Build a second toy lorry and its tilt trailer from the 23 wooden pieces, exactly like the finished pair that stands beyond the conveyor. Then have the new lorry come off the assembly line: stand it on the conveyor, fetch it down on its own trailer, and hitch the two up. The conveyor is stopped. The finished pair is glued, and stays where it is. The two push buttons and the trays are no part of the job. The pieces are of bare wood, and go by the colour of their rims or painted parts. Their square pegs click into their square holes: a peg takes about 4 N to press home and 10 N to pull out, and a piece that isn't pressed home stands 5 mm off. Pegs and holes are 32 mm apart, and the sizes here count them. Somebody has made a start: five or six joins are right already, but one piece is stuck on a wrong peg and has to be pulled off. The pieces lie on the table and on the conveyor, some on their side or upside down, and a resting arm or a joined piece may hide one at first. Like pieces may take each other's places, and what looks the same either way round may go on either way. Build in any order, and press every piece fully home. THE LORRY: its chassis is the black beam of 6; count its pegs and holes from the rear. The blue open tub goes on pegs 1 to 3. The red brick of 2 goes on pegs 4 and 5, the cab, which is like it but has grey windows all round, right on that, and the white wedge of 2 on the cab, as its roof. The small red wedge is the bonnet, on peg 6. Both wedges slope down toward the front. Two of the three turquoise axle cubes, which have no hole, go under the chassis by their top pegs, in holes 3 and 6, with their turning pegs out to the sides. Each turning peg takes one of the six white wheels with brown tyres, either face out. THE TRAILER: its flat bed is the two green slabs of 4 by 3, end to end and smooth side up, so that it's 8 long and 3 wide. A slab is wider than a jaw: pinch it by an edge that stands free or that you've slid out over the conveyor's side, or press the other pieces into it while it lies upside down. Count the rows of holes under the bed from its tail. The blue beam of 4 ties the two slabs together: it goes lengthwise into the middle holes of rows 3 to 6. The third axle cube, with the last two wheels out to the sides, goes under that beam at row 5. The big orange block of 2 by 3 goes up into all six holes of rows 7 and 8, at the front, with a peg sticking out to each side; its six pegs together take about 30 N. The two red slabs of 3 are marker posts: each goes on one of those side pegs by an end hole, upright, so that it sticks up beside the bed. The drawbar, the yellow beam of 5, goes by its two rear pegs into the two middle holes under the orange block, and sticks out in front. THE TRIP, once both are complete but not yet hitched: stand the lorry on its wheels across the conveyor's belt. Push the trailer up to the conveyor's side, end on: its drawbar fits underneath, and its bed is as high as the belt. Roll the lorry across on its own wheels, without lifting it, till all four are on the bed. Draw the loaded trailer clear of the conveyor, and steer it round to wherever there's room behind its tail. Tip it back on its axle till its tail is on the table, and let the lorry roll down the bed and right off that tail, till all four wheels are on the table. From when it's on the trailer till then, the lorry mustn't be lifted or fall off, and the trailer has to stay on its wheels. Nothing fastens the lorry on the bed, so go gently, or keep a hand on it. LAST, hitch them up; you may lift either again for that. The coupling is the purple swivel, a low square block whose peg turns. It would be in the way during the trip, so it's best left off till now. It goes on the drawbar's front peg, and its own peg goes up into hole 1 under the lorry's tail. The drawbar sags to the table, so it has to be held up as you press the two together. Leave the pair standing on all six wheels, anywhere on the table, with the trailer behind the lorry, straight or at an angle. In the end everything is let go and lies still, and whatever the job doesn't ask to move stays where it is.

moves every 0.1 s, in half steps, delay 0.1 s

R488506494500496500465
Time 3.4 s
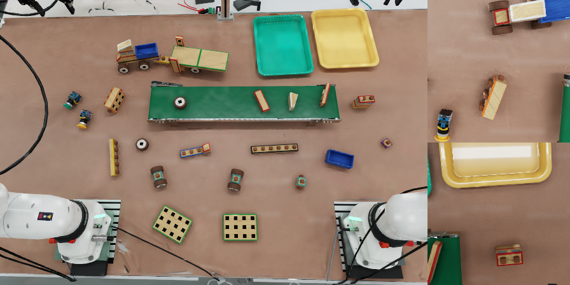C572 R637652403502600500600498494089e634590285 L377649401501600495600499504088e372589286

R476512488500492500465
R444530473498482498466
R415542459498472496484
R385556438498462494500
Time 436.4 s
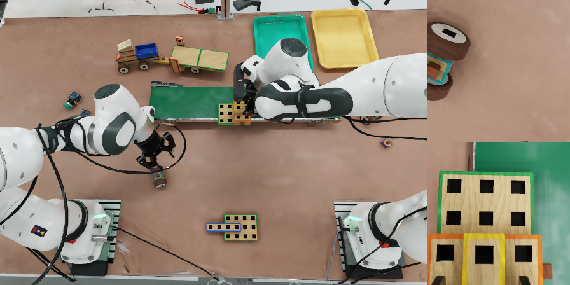C572 R520720358472596501502499600054e607594286 L448723303521594473573503568056e377584249

R520462494 L424546467548568523500
R518478494 L430540473544562521500
R516490494 L444528483536548514500
R514494494 L454516491528536510500
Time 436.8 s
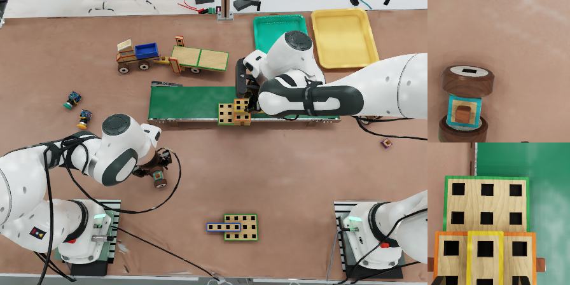C572 R521715358472596501501499600054e609593283 L439732297505599491591500542056e377585242

R512494496 L466506500518524508500
R508492498 L476498506512516504500
R504494498 L484494508508512502500
R500496498 L486492508506510502500
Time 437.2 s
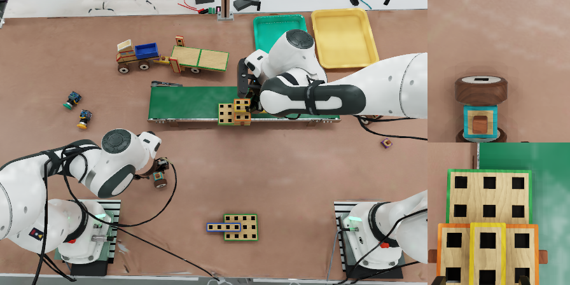C572 R523715358473596500502500600054e610592282 L436734296501600498594500534056e376586239

L486492506504508502500
L486492506504508502500
L488494504504506502500
L490494502
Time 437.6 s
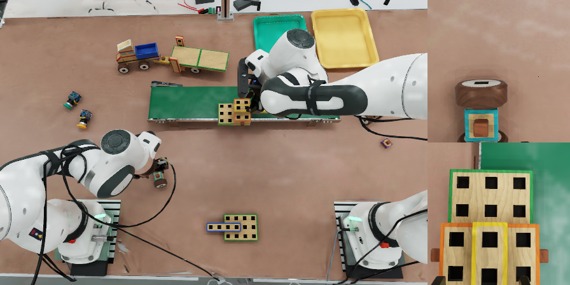C572 R523714357473596500501500600054e610592282 L435734297501600500595500531056e375586237

L494496500
L496498498
hold
hold
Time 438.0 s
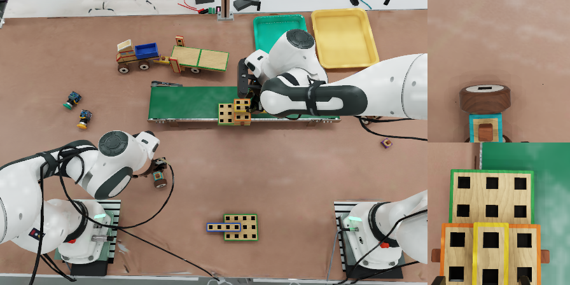C572 R523714357473596500501500600054e610592282 L434733297500600501596499530056e374586236

hold
hold
L504500498
L504500498
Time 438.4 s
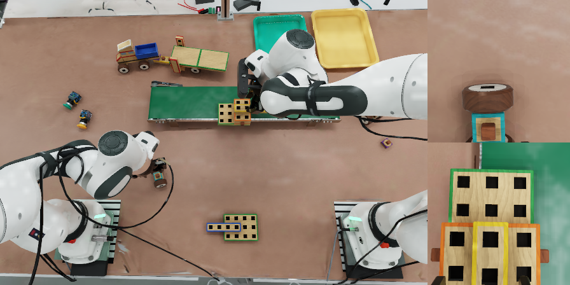C572 R523714357473596500501500600054e610592282 L434733297500600501596500530056e374586236

L504500500
L504500500
L504500500
L506508500
L506514500
L506530500498498502500
L506546500
L508562500
L506574498498492502500
L506576496496492500500
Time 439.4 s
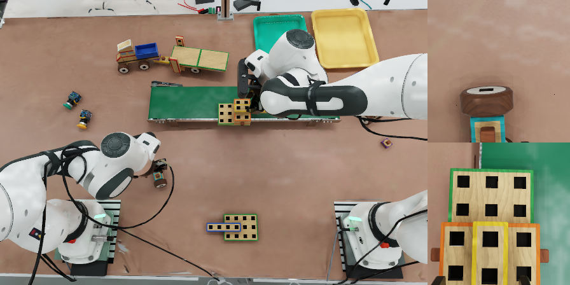C572 R523714357473596500501500600054e610592282 L434736297499600502596500528056e377586240

L506572494496492500500
L508562494494492498500
L510550494496492498500
L512538494496492498500
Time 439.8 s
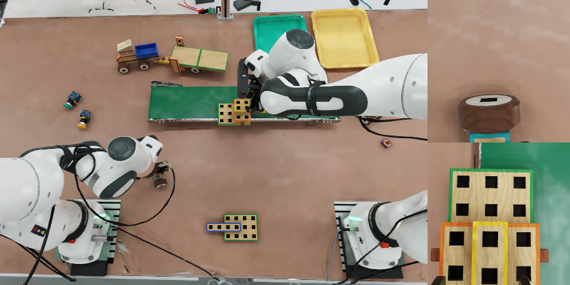C572 R523714357473596500501500600054e610592282 L433744298498600502596502528056e383585251

L514528494496492496500
L516520494496492496500
L518514494498494496500
L518512496498494496500
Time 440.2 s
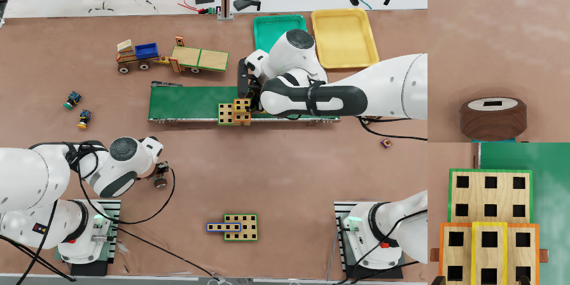C572 R523714357473596501501500600054e610592282 L432746297497600501596503529056e386585255

L518512496498494496500
L518512496498492496500
L516512496498494496500
L512510496496496496500
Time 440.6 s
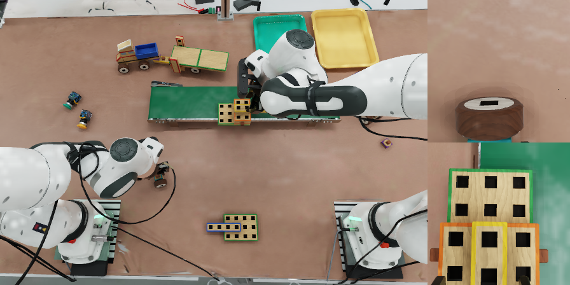C572 R523714357473596501501500600054e610592282 L433747297498600501595502530056e386585256

L508508496
L504504498
hold
hold
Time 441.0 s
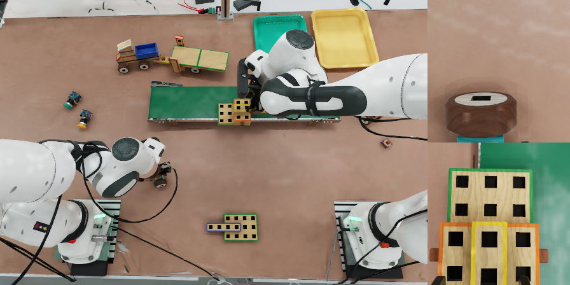C572 R523714357473596501501500600054e610592282 L435748296499600499595501531056e387586260

L496496502
L496496502
L496496502
L496496502
L496496502
L496496502
L496496502
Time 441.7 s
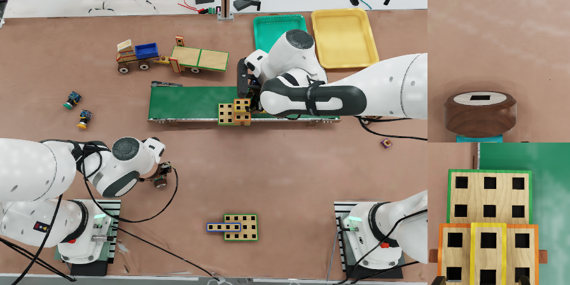C572 R522714357473596501501500600054e610592282 L435748297500600499595501532056e388586261

L496496502
L496496502
L498496500
L498496500
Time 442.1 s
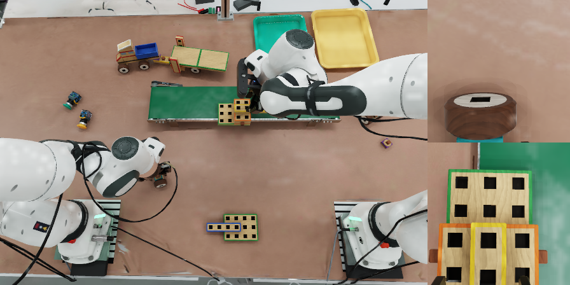C572 R522714358473596501501500600054e610592282 L435748297500600499595501531056e387586261

L496496500
L496496502
L494498500
L494500500
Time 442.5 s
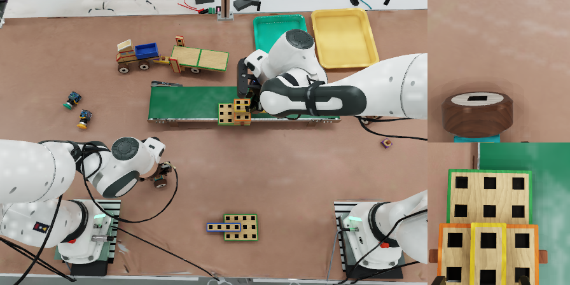C572 R522714358473596501501500600054e610592282 L435748297500600499595500531056e387586260

L494502498
L496502498
hold
hold
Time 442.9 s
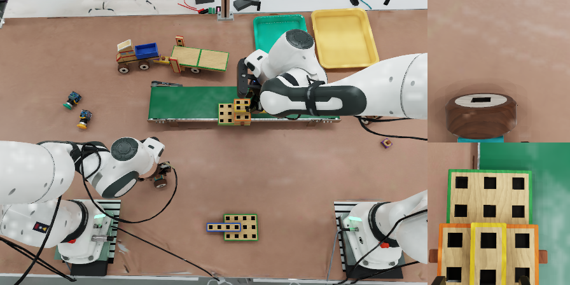C572 R522714358473596501501500600054e610592282 L435748297500600500595500531056e387586259

hold
hold
R504498496496502504500 L500500500500500502460
R506494492494504510500 L500500500500500502460
R510486482486508524500 L500500500500500502460
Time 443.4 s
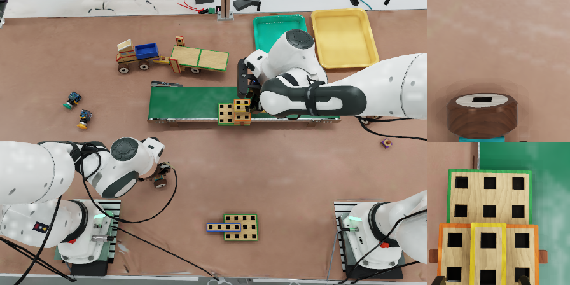C572 R522714357473596500502500600054e610592282 L434748297499600500595501531045e387586259

R518480474480512536500 L500500500500500500463
R534470464475518550500 L500500500500498500469
R549460457471522560500 L500500500500498500469
R557450445469526564500 L500500500500498500469
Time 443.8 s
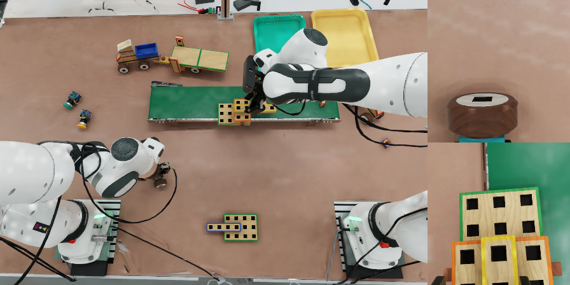C572 R521714355455589492508513599054e612592282 L434748297499600500595501531030e387586259

R559442439469526566500 L500498500
R557438437469528568500 L500488500
R555438439471530570500 L502478500
R553440443471532570500 L504454502
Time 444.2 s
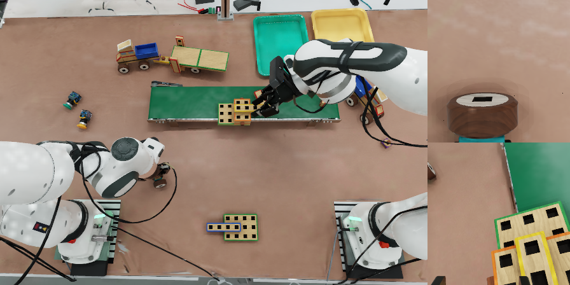C572 R526708348427566485513536592054e618589279 L434748296499600499595502532030e387586258

R553442445471532570500 L508432502
R551442447471532570500 L518412506498500494490
R551442451471534570500 L528398510496498490490
R547446459475534564500 L552400519484486482490
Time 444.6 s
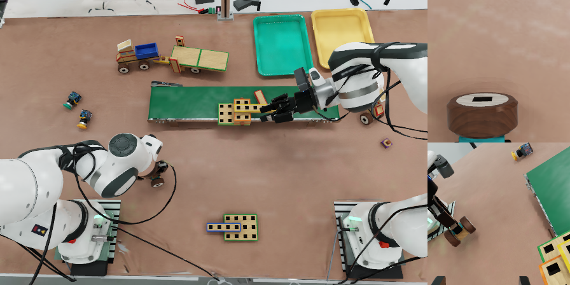C572 R531702340407534486509558581054e623588278 L433740297497600498594504534030e382585247

R542452467477532556500 L572410523474476474490
R534464480485526542500 L600426531458464465490
R526476490492522530500 L620442536447456459490
R520486502498518518500 L631454544439450457490
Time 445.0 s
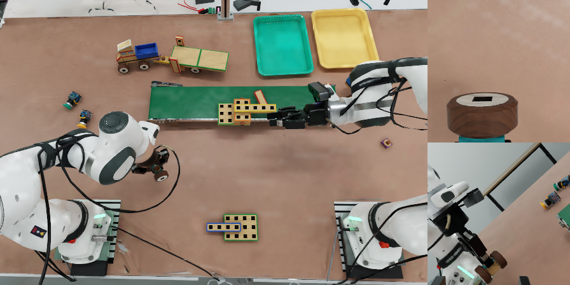C572 R536695333400507494500571571054e625588279 L441726300507599488588499548030e376586239

R514492508502516512500 L639466552435446455490
R514496512504514508500 L641474560433444455490
R514496512504512506500 L641478566431444455490
R514498512506512504500 L641478570433442455490
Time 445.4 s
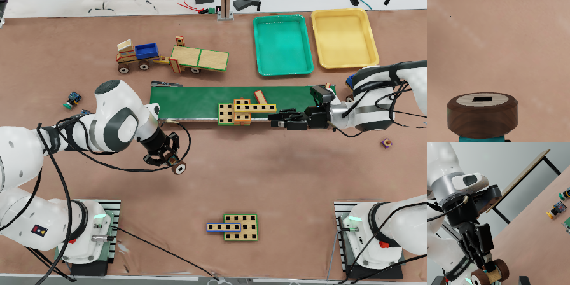C572 R536694333400502496499572569054e625588280 L458716304533588467570501572031e378584251

R514498512506512504500 L639478574435442455490
R514498508504510504500 L637476578435440455490
R510498504502506504500 L635476578437438457490
R506498500 L631476582437438459490
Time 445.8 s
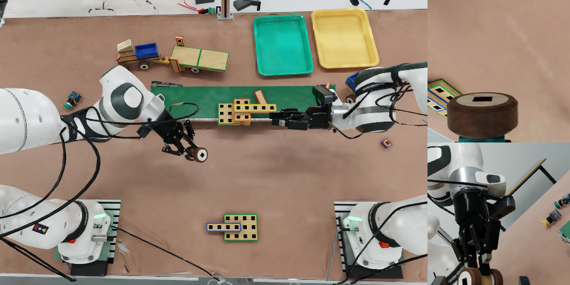C572 R538694334400501500500571570054e625588280 L477709311561565456548514587031e383586268

L627478584437436461490
L625478586435436461490
L623480588435434461490
L621484588434434463490
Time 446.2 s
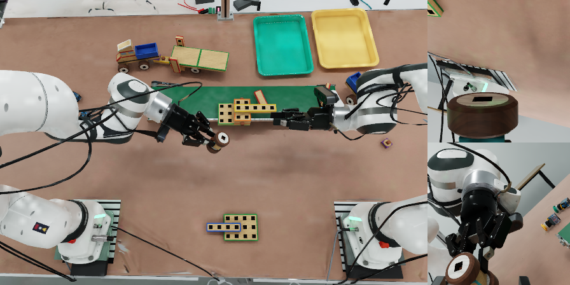C572 R538694334400500501501571570054e626588280 L495700318585537462526534590031e387589279

L621488586434436465490
L609494581438440469490
L599500577442446471490
L575514567454456479490
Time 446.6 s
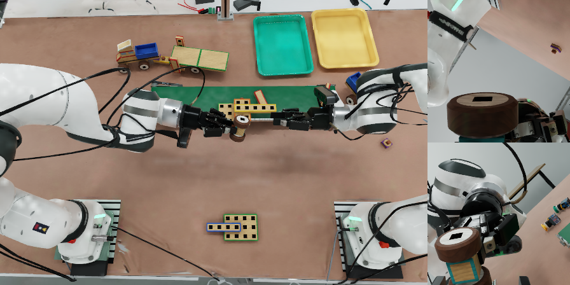C572 R538694334400500501500571570054e626588280 L513691326598509482510557582031e391593287

L555526557464466488490
L531538548476476496490
L517542542484484500490
L507544538488486502490
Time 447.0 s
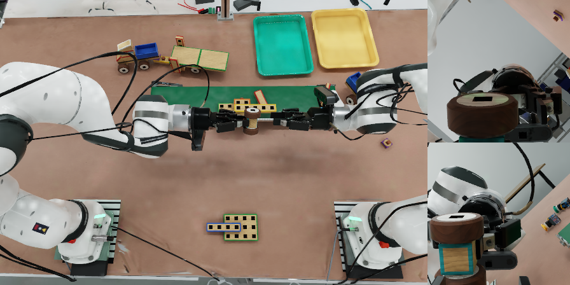C572 R538694334400500501500571570054e626588280 L520688330600499493506567574031e393595291

L506546536490488502490
L506546534490488504490
L504548532492488504490
L504546528492490504490
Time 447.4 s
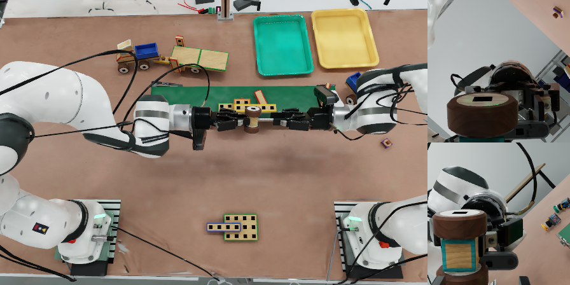C572 R538694334400500501500571570054e625588280 L521688331600498495505569572031e394596292

L504542520496492504490
L502530512
L502518504
L502504498
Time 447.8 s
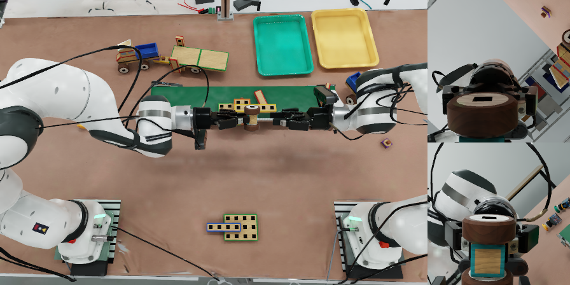C572 R538694334400499501500571571054e625588280 L521694334600499499501572570031e395598295

L500496496
L500494494
L498494496
L496494496
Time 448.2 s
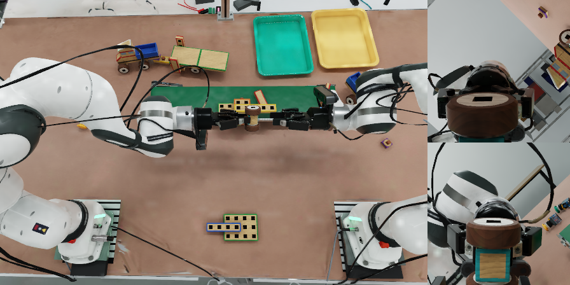C572 R538694334400499501500571571054e625588280 L522695334600499499501571570031e395599296

L494494498
L494494498
L494494498
L494494498
L496494496
L496496496
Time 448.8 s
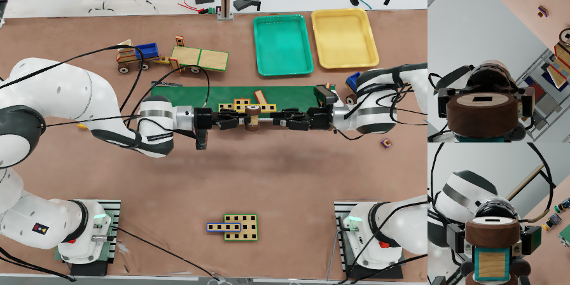C572 R538694334400499501500571571054e625588280 L522694335600499499501570571031e395599296

L496500494
L494502494
L494502496
L496502498
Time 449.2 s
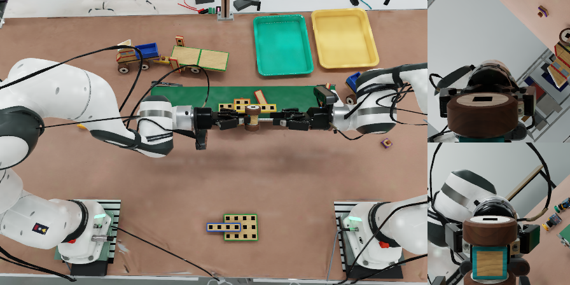C572 R538694334400499501500571570054e625588280 L522694334600500499501570571031e395598295

hold
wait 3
R494500502
R488500502
R470502502
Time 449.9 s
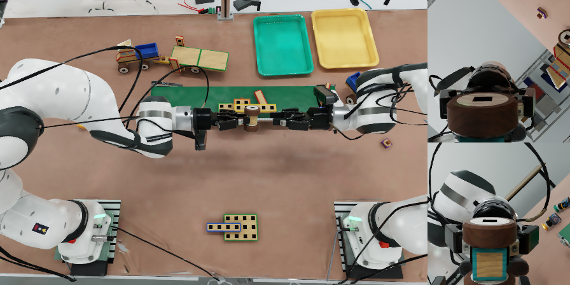C572 R538694334400500501500571570054e625588280 L521694334600500499500570571031e395598295

R456504503502500500500
R444506503
R438508503
R444510505
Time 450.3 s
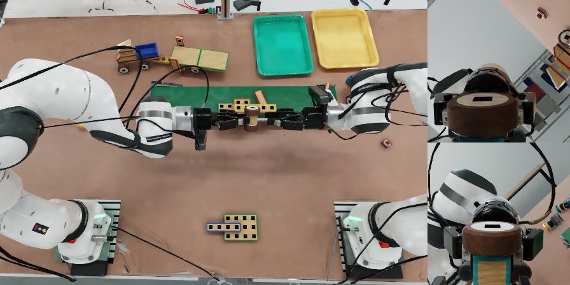C572 R532693334400500500500570571054e624588279 L521694334600500499500570571031e395598295

R452512507
R462514509
R472514510
R480514510
